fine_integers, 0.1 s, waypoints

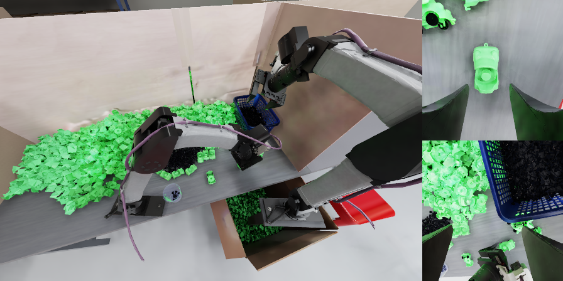R 372 -186 257, 55 23 -80, -10 -94 -33, 87. L 193 -134 34, 17 -36 -92, -91 -42 0, 52. Camera -75 -1 569, 61 3 -79, 3 -100 -2
37202,-18613,25745,-27171,2714,-7921,8684,19290,-13357,3396,24266,-15463,5135,5237

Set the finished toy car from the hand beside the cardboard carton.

37216,-18594,25741,-27188,2828,-7955,8700,19347,-13248,2355,24130,-15688,5058,5318
